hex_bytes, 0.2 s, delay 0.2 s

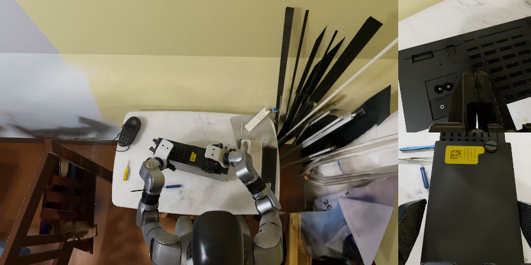R 14 1005 241, -72 67 17, 24 1 97, 82. L -123 1008 273, 34 74 58, 86 0 -51, 0. Camera 1193, -1 94 33, 100 1 0

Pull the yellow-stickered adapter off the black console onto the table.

84D8137E77E28227D9464805800801812804811FFF
